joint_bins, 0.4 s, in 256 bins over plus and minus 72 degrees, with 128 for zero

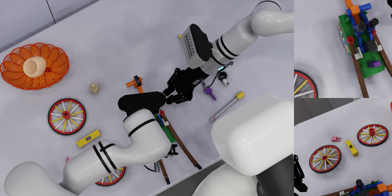R joints 33 89 -128 -85 -90 -49 144, 315 -27 107, 8 66 -75, 90 -36 -23, 19. L joints -51 -94 140 116 123 86 117, 203 68 96, 2 -14 -99, -46 -88 12, 19. Camera 14 224 1205, 28 -17 -94, -53 -85 0

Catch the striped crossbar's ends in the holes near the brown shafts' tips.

136 125 126 138 128 120 198 79 160 165 128 140 110 80 216 74
